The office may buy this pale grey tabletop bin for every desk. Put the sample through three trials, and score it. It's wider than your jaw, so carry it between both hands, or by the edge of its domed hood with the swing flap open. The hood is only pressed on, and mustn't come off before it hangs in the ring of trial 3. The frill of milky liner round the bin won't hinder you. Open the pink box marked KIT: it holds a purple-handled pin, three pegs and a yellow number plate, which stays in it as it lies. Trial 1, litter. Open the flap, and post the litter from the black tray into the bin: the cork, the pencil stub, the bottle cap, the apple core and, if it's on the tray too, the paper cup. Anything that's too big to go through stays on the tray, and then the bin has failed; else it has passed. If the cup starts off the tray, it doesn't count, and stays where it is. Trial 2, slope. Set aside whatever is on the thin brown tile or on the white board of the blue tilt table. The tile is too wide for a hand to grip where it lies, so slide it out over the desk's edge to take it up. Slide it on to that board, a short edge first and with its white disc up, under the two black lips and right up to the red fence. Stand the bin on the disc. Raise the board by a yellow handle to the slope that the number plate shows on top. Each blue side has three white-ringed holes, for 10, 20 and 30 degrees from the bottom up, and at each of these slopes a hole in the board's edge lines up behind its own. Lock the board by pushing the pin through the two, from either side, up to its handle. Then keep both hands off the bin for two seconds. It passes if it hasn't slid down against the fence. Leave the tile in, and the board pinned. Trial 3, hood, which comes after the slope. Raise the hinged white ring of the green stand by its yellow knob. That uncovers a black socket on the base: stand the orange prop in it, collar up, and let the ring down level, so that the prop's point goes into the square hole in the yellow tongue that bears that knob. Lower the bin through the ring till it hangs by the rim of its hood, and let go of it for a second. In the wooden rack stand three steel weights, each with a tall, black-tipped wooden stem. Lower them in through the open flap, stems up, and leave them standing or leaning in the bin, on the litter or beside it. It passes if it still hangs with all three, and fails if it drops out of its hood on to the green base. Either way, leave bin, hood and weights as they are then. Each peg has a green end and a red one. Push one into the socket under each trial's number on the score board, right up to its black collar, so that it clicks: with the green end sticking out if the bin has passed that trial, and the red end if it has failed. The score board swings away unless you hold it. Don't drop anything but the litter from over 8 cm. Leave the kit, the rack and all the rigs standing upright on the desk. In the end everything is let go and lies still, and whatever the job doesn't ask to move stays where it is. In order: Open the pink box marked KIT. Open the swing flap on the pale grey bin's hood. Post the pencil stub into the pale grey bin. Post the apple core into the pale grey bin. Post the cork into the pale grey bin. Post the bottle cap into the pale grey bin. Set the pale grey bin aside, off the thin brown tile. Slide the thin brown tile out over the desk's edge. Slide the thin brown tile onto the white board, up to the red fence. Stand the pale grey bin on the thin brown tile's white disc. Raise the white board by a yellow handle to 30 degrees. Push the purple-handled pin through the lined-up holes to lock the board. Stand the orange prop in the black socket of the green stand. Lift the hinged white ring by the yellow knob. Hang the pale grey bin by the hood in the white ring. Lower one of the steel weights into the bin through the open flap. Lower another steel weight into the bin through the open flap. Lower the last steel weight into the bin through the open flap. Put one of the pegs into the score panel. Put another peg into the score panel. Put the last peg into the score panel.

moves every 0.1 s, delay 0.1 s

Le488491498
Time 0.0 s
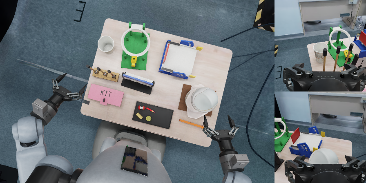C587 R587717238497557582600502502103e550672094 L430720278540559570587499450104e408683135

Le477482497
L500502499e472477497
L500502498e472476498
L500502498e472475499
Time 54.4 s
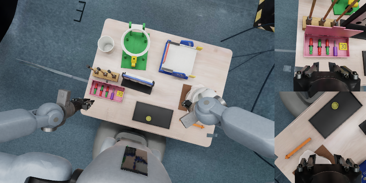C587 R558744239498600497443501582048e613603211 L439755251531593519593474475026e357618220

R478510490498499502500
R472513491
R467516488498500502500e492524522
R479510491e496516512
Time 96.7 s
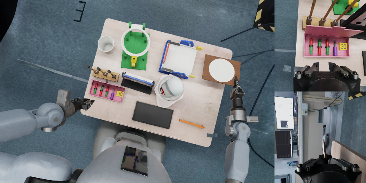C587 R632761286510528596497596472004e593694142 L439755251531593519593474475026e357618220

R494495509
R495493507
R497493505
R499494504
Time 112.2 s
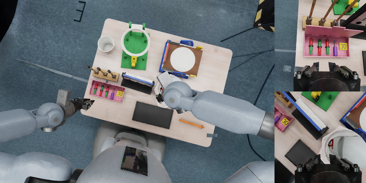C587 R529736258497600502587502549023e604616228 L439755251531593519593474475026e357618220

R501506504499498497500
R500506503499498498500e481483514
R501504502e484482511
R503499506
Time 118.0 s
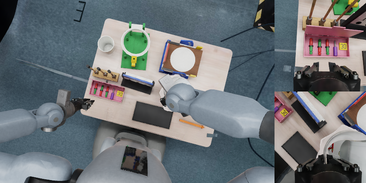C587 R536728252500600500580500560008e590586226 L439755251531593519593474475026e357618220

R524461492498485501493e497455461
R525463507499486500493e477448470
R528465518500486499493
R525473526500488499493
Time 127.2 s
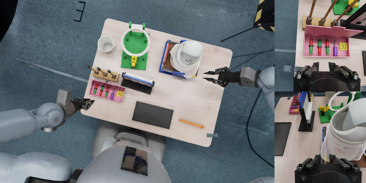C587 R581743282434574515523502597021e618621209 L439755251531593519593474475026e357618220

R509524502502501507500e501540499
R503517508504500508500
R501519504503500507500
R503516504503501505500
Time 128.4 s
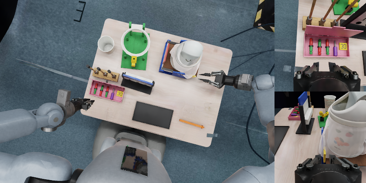C587 R581758283421558519523500597021e615650210 L439755251531593519593474475026e357618220

R502501503
R500500503
R500500502
hold
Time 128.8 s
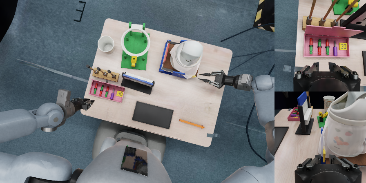C587 R581758283420557519524500597021e615653210 L439755251531593519593474475026e357618220

hold
R494504502
R489508503
R490507501
R492506499e500509495
R493506500e500509493
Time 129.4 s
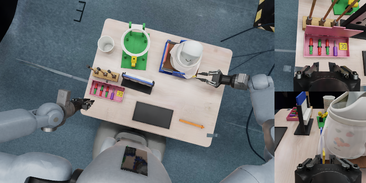C587 R578761284421558519523500597021e614654210 L439755251531593519593474475026e357618220

R491504503
R494503502
R495503501
R495503502
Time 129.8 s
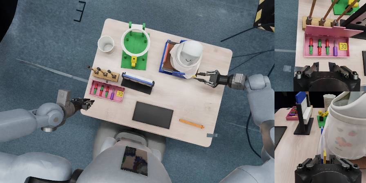C587 R576762285420557519524500597021e614657209 L439755251531593519593474475026e357618220

R493504502e500508495
R493504502e499510494
R495502502
R499500500501501501478
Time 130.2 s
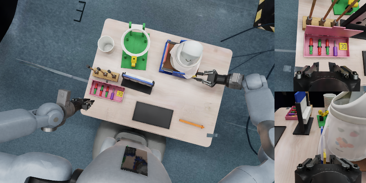C587 R573764285420557519524500597021e614659208 L439755251531593519593474475026e357618220

R500500500501500500478
R500500500500500500487
R500500500500500500494
R500500500500500500494
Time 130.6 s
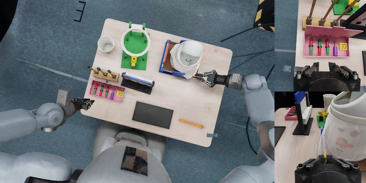C587 R573764285420557520524500597007e615658207 L439755251531593519593474475026e357618220

R500500500500500500494
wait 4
R499494500499500496494
R498489501498500493494
R496484501498500492494
R495483502499500492494
R494483502499499492494
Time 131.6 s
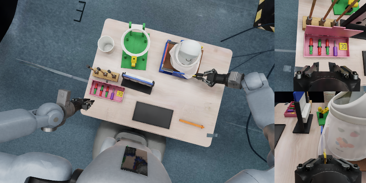C587 R573761285427566518524500597007e618651205 L439755251531593519593474475026e357618220

R494483502498499492494
R493483502498500492494e507485490
R492483502499500492494e506487490
R492484502499500492494
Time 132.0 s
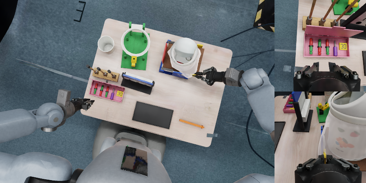C587 R571755286437576516525500597007e621643202 L439755251531593519593474475026e357618220

R491484503498499492494
R491484503498499492494
R490484503499500492494
R489485503499500492494
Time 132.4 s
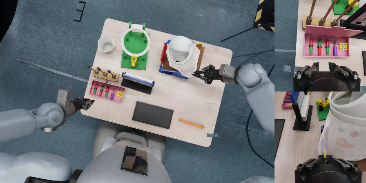C587 R569750286447584513525501597007e622637202 L439755251531593519593474475026e357618220

R489485503498499492494
R489485504498499492494
R489486504499499491494
R492491502500499495494
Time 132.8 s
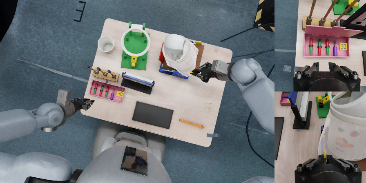C587 R566745287459590510525501597007e621634204 L439755251531593519593474475026e357618220

R495495502e500502499
R498498501
R498498502
R498498501
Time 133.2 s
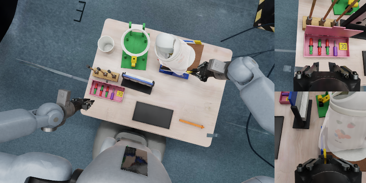C587 R565745287460591510524500597007e621633204 L439755251531593519593474475026e357618220

R498498501
R498498502
R498498501
R498498501
R498498501
R498498501
R498498501
R498498501
R498498501
R498498501
R499498501
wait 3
L506503501499500502500
L512506502498500504500
L524508505497499505500
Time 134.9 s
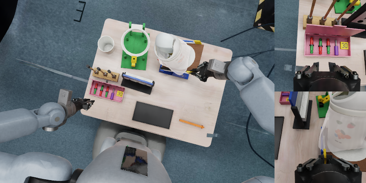C587 R565744287460591510524500597007e621633204 L440756251528594517594476475026e356623220

L530510507496499506500
L536511508497500507500
L531513510498500508500
L528511508497500506500
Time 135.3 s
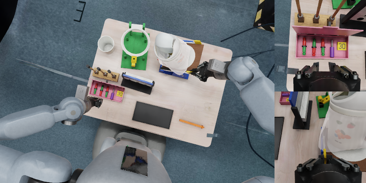C587 R564744287459591510524500597007e621633204 L451761252517598512596486477026e358652217

L519512507498499506500
L514512505499499506500
L511512502498500505500
L508510503499500504500e514513517
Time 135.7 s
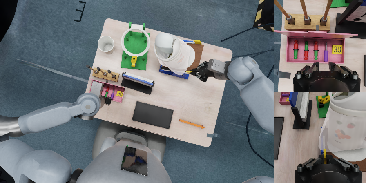C587 R564744287459591510524500597007e621633204 L459766254509599509597493478026e367673219

L505507503e509503519
L503506502499500502500
L503506501499500503500
L502507501
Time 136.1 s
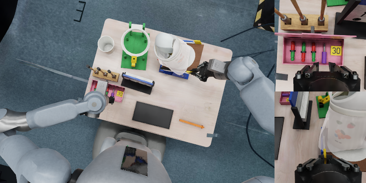C587 R564744287459591510524500597007e621633204 L461769255504600508598497478026e372677225

L503506501499500502500e505498515
L501506502e505496518
L501504503
L499503501
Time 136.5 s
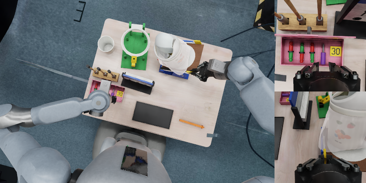C587 R564744287459591510524500597007e621633204 L462771255503600507597499478026e374678228

hold
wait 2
L501506501500501501500
L501512502
L501516501500502501500
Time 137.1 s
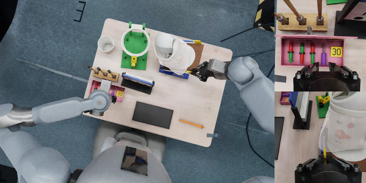C587 R564744287459591510524500597007e621633204 L462773256502600507597500477026e375678229

L499516501e502497508
L499511499e501494510
L498507502
L500507501
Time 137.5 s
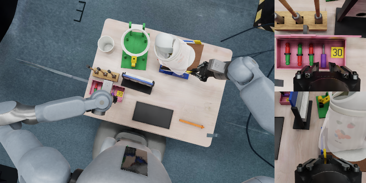C587 R564744287459591510524500597007e621633204 L462778256501600507597500476026e376678231

L500508500
L500506499e501496506
L499506499e500495507
L499505501
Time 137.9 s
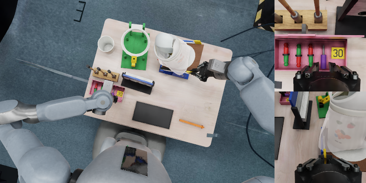C587 R564744287459591510524500597007e621633204 L462780256502600507597500475026e377678233

L499506501
L500507500
L500504499500501500474
L500502499500501500474e500497503
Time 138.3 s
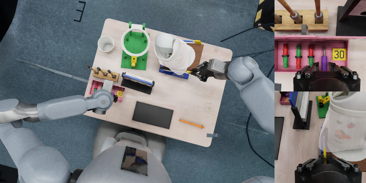C587 R564744287459591510524500597007e621633204 L462782257501600507597500475017e377678233

L500501499500500500483
L500501499499500500486
L500501498499500500486
L500501498500500500486
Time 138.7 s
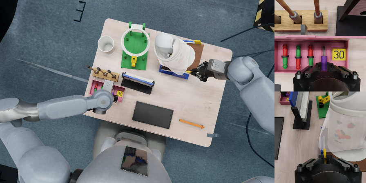C587 R564744287459591510524500597007e621633204 L462782257502600507597500475015e377678234

hold
hold
L500501498
L500501498
L499500498
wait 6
L498501495
L496501491
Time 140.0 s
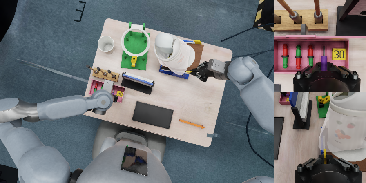C587 R564744287459591510524500597007e621633204 L462782256502600508597500475015e377677234

L495500489
L495500488
L498501492
L498501493
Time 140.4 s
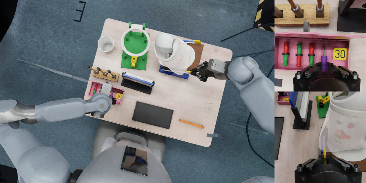C587 R564744287459591510524500597007e621633204 L460782253501600508597501475015e375676233

L497500493
L497500491
L499501495
L499501495
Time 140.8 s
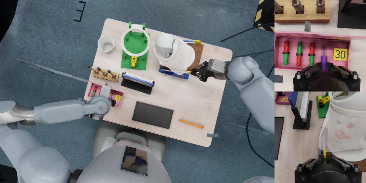C587 R564744287459591510524500597007e621633204 L459782251502600508597500475015e374676232

L498500494
L497501492
L498501494
L499501496
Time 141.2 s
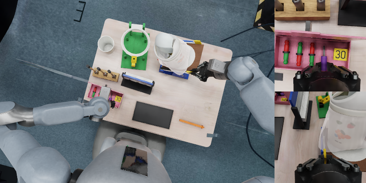C587 R564744287459591510524500597007e621633204 L459782249502600508597500475015e374675231

L499501497
L499501498
L499501498
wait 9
L500491498
L500482498
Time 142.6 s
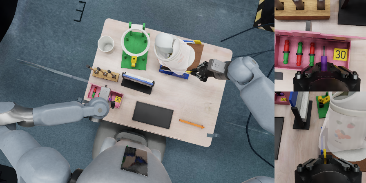C587 R564744287459591510524500597007e621633204 L458782248501600507597501475015e373674231

L508471498499500498490
L515465498500500495490
L531463494499500491490
L542464488497500489490
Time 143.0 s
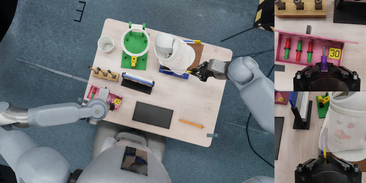C587 R564744287459591510524500597007e621633204 L461772244505600504597496475015e372672231

L544470494498500490490
L539476500499500492490
L536479503499500492490
L524485504500500494490
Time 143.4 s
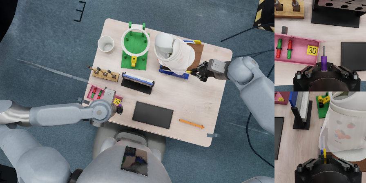C587 R564744287459591510524500597007e621633204 L478761240518598499595482476015e375675234

L525487506500500495490
L533486507499499494490
L538484511499499493490
L523490510500499496490
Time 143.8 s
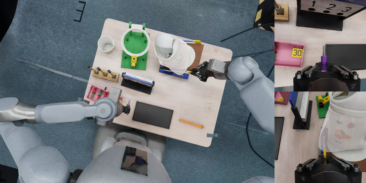C587 R564744287459591510524500597007e621633204 L490756240526596496594474477015e380679236

L524491512500499496490
L530490512499499495490
L537487515500499493490
L524491512500500495490e512501513
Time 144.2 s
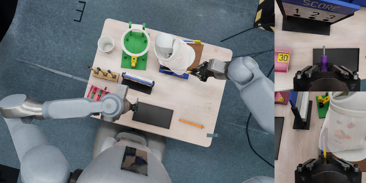C587 R564744287459591510524500597007e621633204 L501753243533594495592467478015e386683240

L524492512500500496490e514501515
L530492516500499496490
L537490516500499494490
L524493514500499496490
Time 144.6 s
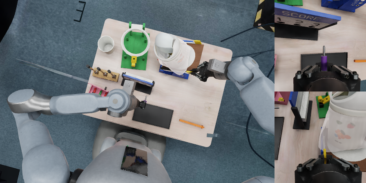C587 R564744287459591510524500597007e621633204 L512750247539592494589461478015e393686244

L524494514500499496490
L531493517500499496490
L536492519500499495490
L524494516501499496490e515500512
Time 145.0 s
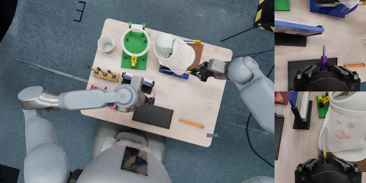C587 R564744287459591510524500597007e621633204 L522749250543590493588457479015e400688247

L523496516501499497490e515499511
L529497518501500496490
L536496520500499495490
L522498517
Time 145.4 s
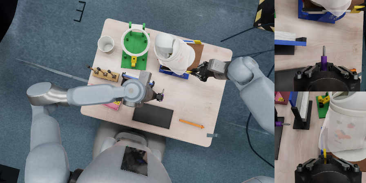C587 R564744287459591510524500597007e621633204 L533748255548588492585452479015e407690251

L522500519501499497490
L528503521501500496490
L532504524501499496490
L521503519
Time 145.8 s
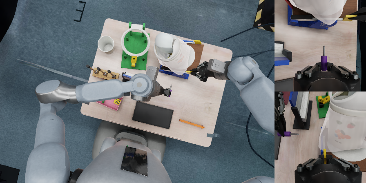C587 R564744287459591510524500597007e621633204 L545750261552585493583447479015e415691253

L515506518501499498490
L515508517
L513509516501499498490
L512506514
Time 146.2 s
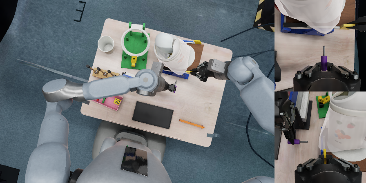C587 R564744287459591510524500597007e621633204 L550753266555584493581445479015e420693254

L509505512
L508503509501500498490
L506502509e501494507
L504503507e502493508
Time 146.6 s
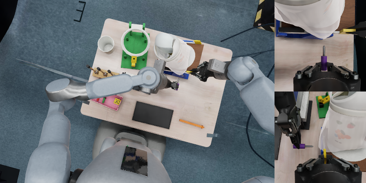C587 R564744287459591510524500597007e621633204 L553756268556583493580444479015e423693254

L504502508
L505501508
L506500507501499498490
L505500507
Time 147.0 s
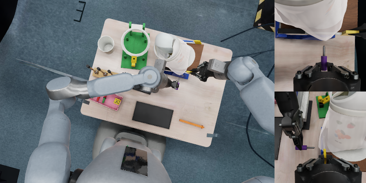C587 R564744287459591510524500597007e621633204 L554758270557582494580444479015e423691256

L503499505e501495505
L501498504e501494506
L501496505
L502496504
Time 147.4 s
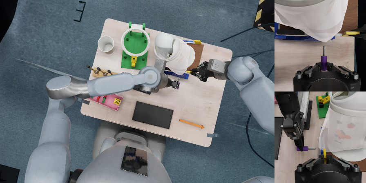C587 R564744287459591510524500597007e621633204 L554759270557582494580444479015e423691257

L503496504
L502496504
L502496504
L502496503
L503496503
L503496503
L502496504
L502496504
L502496504
L504495506
L506494508500501500490
L506494507
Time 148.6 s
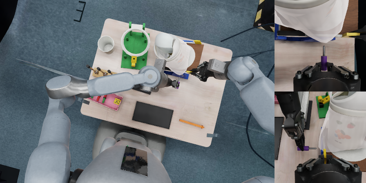C587 R564744287459591510524500597007e621633204 L555758271557582494580443479015e424690257

L506495509
L505496508501500499490
L505496508e503491509
L504496507e502489510
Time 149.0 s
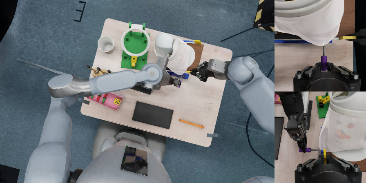C587 R564744287459591510524500597007e621633204 L557757272557582493579443478015e426689259

L501497506
L500498503
L500498502
L501498502
